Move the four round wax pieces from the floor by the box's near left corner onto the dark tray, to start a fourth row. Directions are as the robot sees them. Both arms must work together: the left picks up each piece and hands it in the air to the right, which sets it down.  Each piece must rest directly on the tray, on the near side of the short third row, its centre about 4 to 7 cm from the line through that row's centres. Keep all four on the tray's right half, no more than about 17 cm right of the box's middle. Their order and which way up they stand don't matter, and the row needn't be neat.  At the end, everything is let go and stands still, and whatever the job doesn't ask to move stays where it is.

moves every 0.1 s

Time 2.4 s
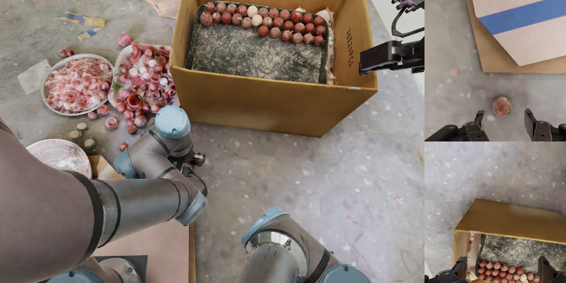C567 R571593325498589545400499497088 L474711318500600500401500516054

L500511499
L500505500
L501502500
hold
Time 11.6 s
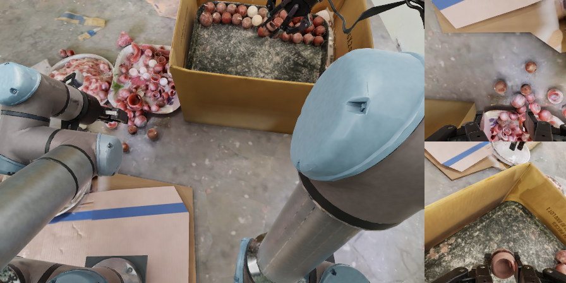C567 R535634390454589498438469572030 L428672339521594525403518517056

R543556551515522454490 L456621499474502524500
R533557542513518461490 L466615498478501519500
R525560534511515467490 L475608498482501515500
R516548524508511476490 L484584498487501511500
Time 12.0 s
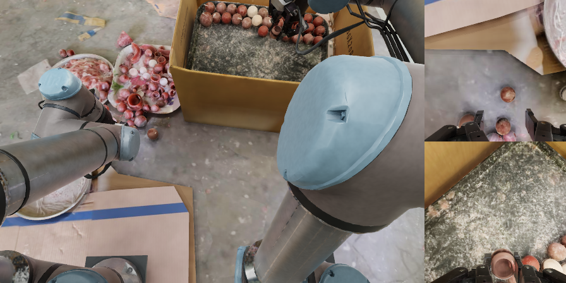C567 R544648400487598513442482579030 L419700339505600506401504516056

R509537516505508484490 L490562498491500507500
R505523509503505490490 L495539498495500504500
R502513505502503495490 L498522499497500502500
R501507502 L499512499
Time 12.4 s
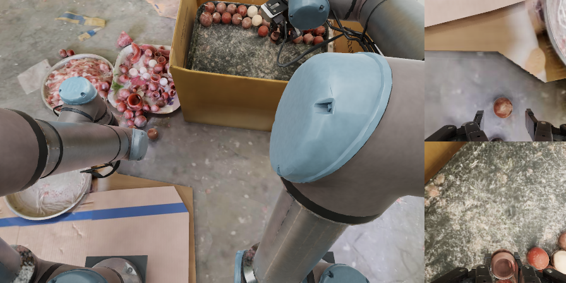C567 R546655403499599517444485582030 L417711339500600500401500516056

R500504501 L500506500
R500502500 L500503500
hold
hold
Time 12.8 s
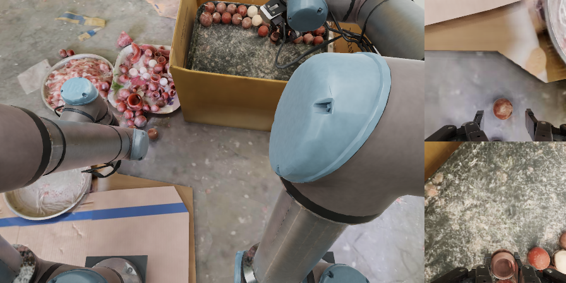C567 R546655403499598518444485582030 L417712339500600500401500516056

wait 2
R500511503 L500511499
R500522505 L500521499
R501532506 L500531499
R501539507 L501537498
R501533506 L501532498
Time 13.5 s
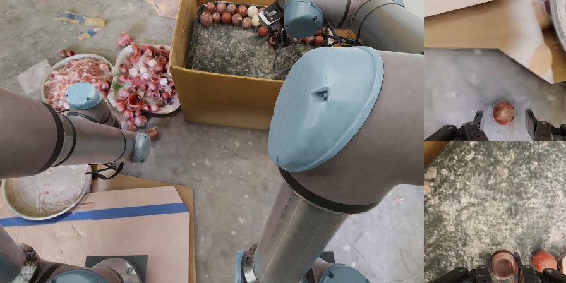C567 R546662405499598518444485582030 L417718339500600500401500516056

R500526505 L500525498
R500517503 L500516499
R500510502 L500510499
R500505501500500501514 L500505499500500500460
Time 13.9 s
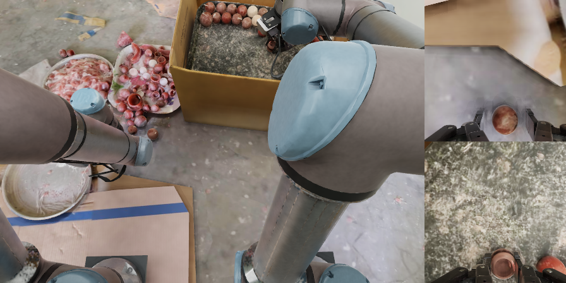C567 R546667405499598518444485582030 L417723339500600500401500516056

R500502500500500501511 L500501499500500500460
R500501500500500501511 L500500499500500500460
R500500500500500500511
R501500500500500500507 L500500499500500500460
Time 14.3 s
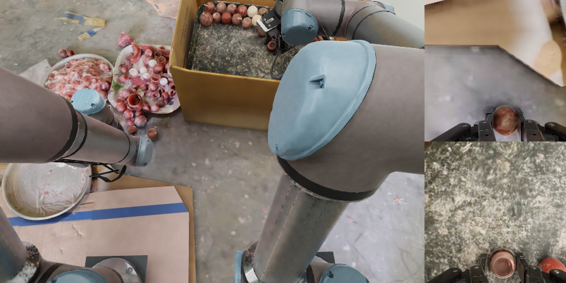C567 R546667405499598518444485582041 L417723339500600500401500516031

L500499499500500500469
L500499499500500500470
L500499499500500500470
R501496499 L500494499
R501492499 L500489499
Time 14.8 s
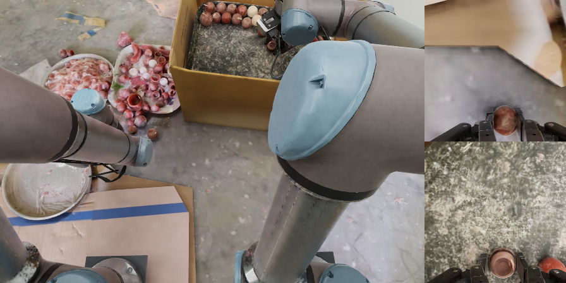C567 R546667405499598518444485582041 L417723339500600500401500516031

R501476495500499502500 L500466500502500499490
R501459492499498503500 L501446500503500498490
R496441487498495511500 L504423500507500495490
R492429482496492518500 L508406499510500492490
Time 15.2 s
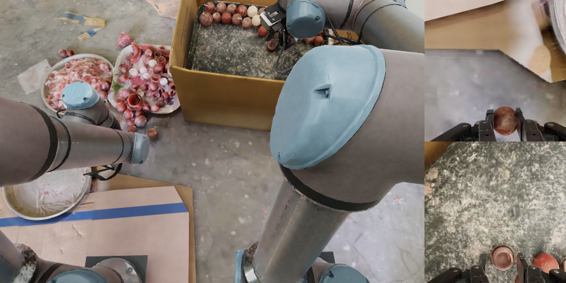C567 R546660403495599516443484581041 L418712339502600502401501516031

R484424474493489526516 L514396498514500488490
R477423468492486532515 L520391497517500485490
R469425461490484538516 L527389497520499482490
R463428456489482542515 L533389496522499479490
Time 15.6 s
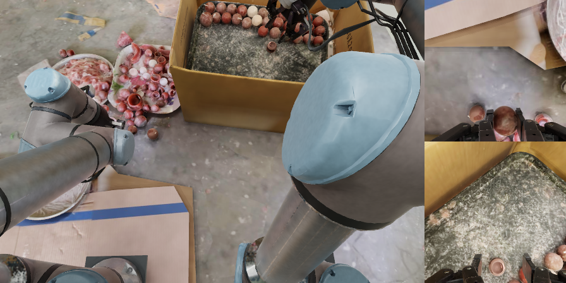C567 R540643396470595507440475576055 L422686339513598516402510517031

R457433452489481546500 L539390496524498476490
R452437449488480549500 L544391495526498472490
R448442447488480551500 L550393495527499468490
R446447446487479552500 L554394495527500465490
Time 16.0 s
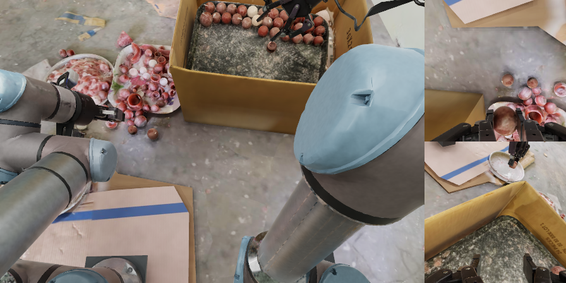C567 R529628383436576489440459569056 L433660339534587536406528519031

R444453446486479552500 L559396496527501462490
R443456446486480552500 L563398496527502460490
R441460446487480550500 L568400497526504459490
R440463446487481549500 L571403497525506459490
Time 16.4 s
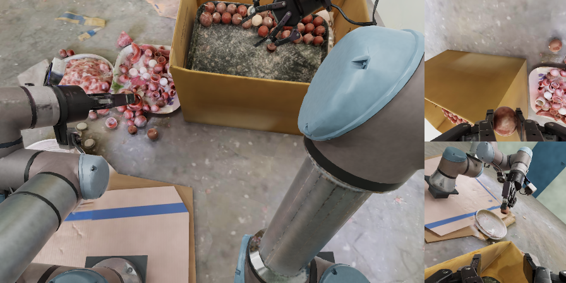C567 R515618369414540467449443564056 L448636339558562553419551529031

R438466446488482546500 L577408498523508461490
R437469446488483543500 L581414500521510463490
R439473450490485538500 L583427504518510468490
R441477453491487533500 L584439509515510473490
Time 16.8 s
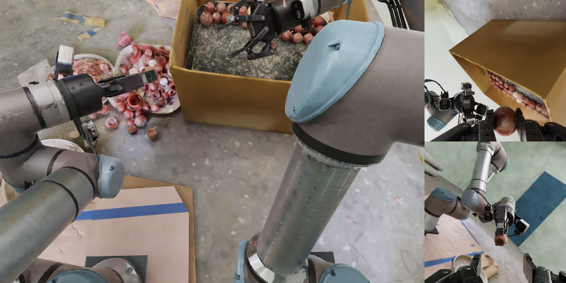C567 R500611356413504452462433563056 L467615340576530557440566545031

R453483464493491524500 L568457511511508480490
R464488473495494516500 L553473511507506486490
R477493483497497510500 L533486508504503492490
R487496491498498505500 L519493506502502496490
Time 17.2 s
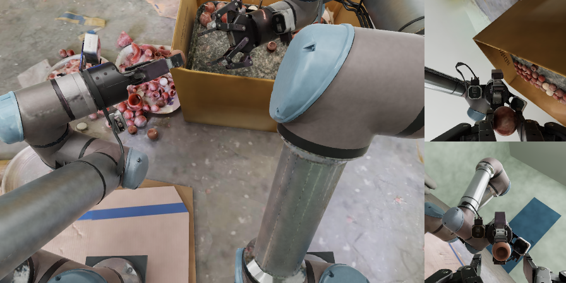C567 R491608349416488446469430564056 L481607342583516554452570553031

R493498495499499503500 L510497503
R496499498 L505498502
R498500499 L502499501
hold
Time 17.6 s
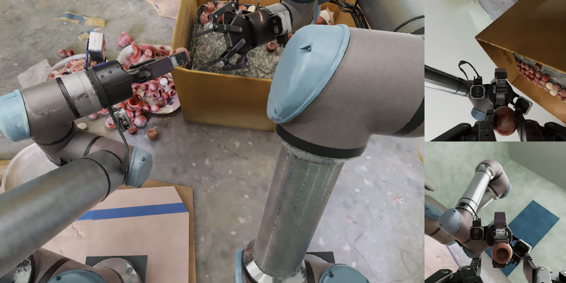C567 R490608348417486446470430564056 L482606343583515554453570554031

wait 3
L510502506
L519504512
L529505517
L535506521
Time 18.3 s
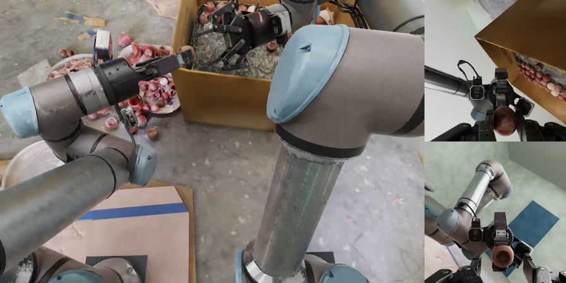C567 R490608348417486446470430565056 L486607345583515554453570554031

L530506518
L524505514
L516503509
L510502505
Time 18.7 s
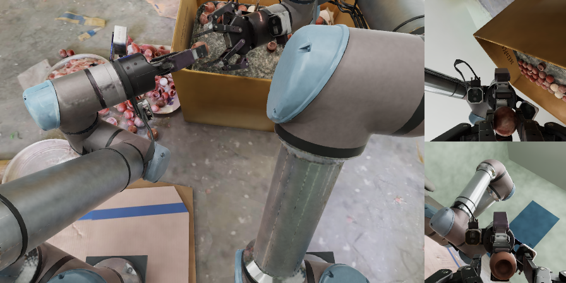C567 R489608348417486446470430565056 L492608349583515554453570554031

R500500500500500500460 L505501502
R500500500500500500460 L502500501
R500500500500500500460
hold
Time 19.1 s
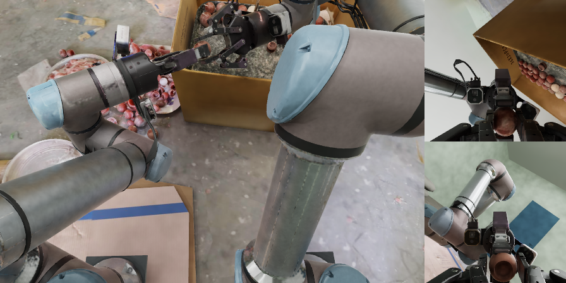C567 R489608348417486446470430565036 L493608349583514554453570554031

R500500500500500500460
R500500500500500500470
R500500500500500500470 L499500500500500500532
R500500500500500500470 L499500499500500500532
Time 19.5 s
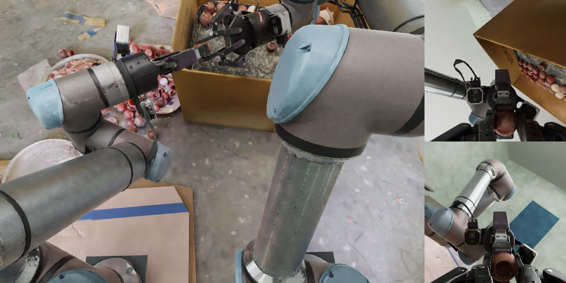C567 R490608348417486446470430565031 L493608349583514554453570554031

L499500499500500500532
L499500499500500500532
R504500503 L494499496500500500531
R509501506 L488498492500500500515
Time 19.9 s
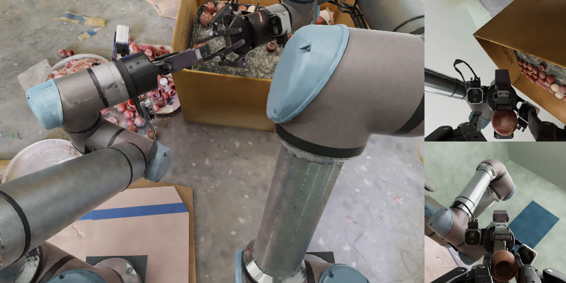C567 R490608348417486446470430565031 L493608349583514554453570554063

R525505517501503494490 L468501482499499502500
R540508527503505489490 L449504474497498505500
R554513538506509479490 L435527477493495513500
R563516545508512472490 L428548483489493520500
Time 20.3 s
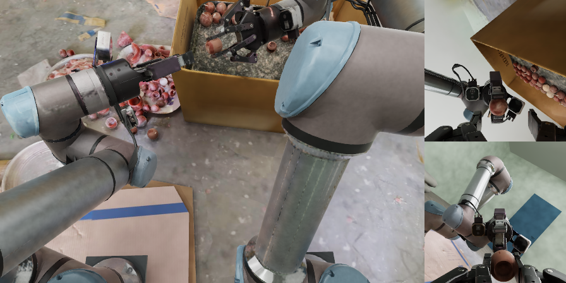C567 R497610353415494449466431565031 L482610345581520555449569551063

R568518550510515464490 L429570493484491528500
R571521553512518458490 L433586501480490534500
R572524555513521453490 L438596507477491540500
R573526556514523449490 L443602509474492544500
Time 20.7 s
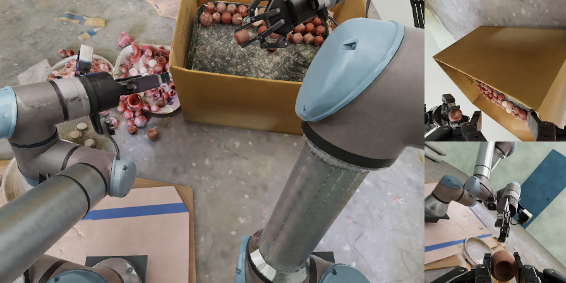C567 R514616365412527461453439564031 L466629345568548556428560536063

R573529557515524446490 L447606510472495546500
R573531558515525445490 L451607511471497546500
R572534558516526444490 L455608511470500544500
R571537557516526444490 L459609511469501541500
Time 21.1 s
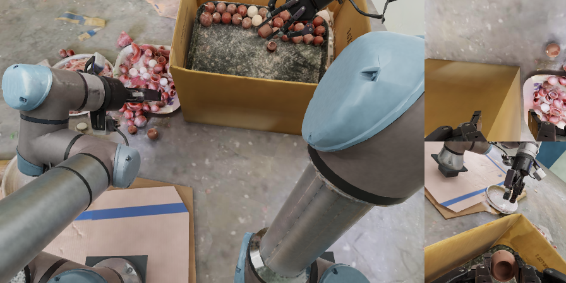C567 R531625378429568482440456567031 L454655348541581542409536521063

R568542556516525446490 L463610511470502537500
R564546554516524447490 L467610511471502533500
R558552551515523451490 L472612510473502528500
R553558548515521453490 L476613509474502524500
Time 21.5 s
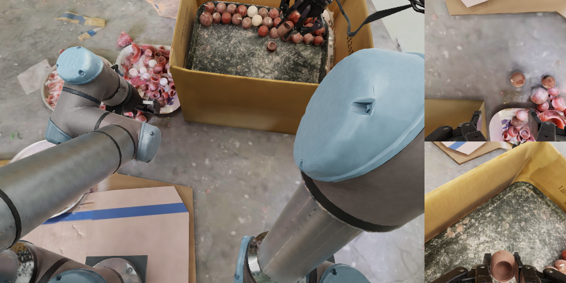C567 R546637391464593502438475574031 L446681351516597520402513516063

R541559540513518460490 L481606506478501519500
R531561533511515467490 L486599504481501516500
R520550523508511476490 L491577502487501511500
R512538515505508484490 L494557501491500507500
